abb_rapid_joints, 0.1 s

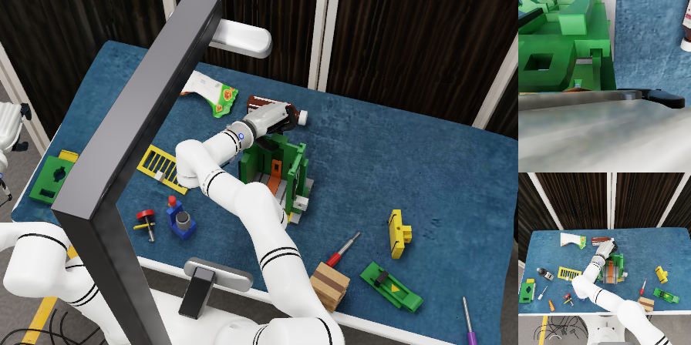R joints 114 -118 44 -30 32 79 -110, 518 -21 180, 0 -29 -96, 100 -4 1, 21, tips -14 80 138, -25 119 137, -27 81 80, -45 84 77, -63 89 72. L joints 14 -47 -29 -118 73 69 32, 316 493 271, 45 -10 -89, 88 20 43, 47, tips 12 71 142, 25 134 141, 30 85 81, 49 88 78, 67 93 74. Camera -295 -242 1502, 47 16 -87, 31 -95 0
T_ROB_R: MoveAbsJ [113.8,-117.5,43.6,-29.6,31.8,78.7,-110.0], vmax, fine, tool0;
T_ROB_R: g_MoveTo 21.2;
T_ROB_R: Set_thumb [-13.7,80.4,137.9];
T_ROB_R: Set_index [-25.5,118.6,137.4];
T_ROB_R: Set_middle [-27.2,80.6,80.3];
T_ROB_R: Set_ring [-45.2,84.1,76.9];
T_ROB_R: Set_little [-63.2,88.6,71.8];
T_ROB_L: MoveAbsJ [14.1,-47.2,-29.1,-118.4,73.0,68.7,31.7], vmax, fine, tool0;
T_ROB_L: g_MoveTo 47.4;
T_ROB_L: Set_thumb [11.6,71.1,141.9];
T_ROB_L: Set_index [24.8,133.9,141.3];
T_ROB_L: Set_middle [30.4,85.3,81.1];
T_ROB_L: Set_ring [48.8,88.4,78.5];
T_ROB_L: Set_little [66.5,93.2,74.0];

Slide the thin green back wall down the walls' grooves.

T_ROB_R: MoveAbsJ [114.0,-118.3,43.5,-28.6,31.6,78.1,-109.7], vmax, fine, tool0;
T_ROB_R: g_MoveTo 0.0;
T_ROB_R: Set_thumb [-13.6,80.1,138.0];
T_ROB_R: Set_index [-25.4,118.0,137.1];
T_ROB_L: g_MoveTo 52.1;
T_ROB_L: Set_thumb [11.6,71.5,141.8];
T_ROB_L: Set_index [24.8,133.5,141.2];
T_ROB_L: Set_ring [48.8,88.4,78.4];
